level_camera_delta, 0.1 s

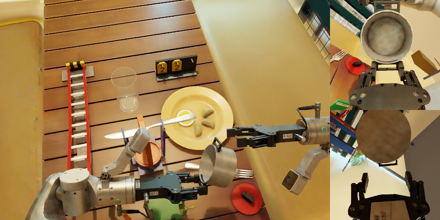R 155 549 248, -100 0 -9, 6 -77 -64, 67. L 71 615 166, 99 8 10, 13 -69 -71, 39. Camera 809, 0 87 50, 100 0 0

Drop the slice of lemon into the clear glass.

R496513513483503492501 L484503501507506517487
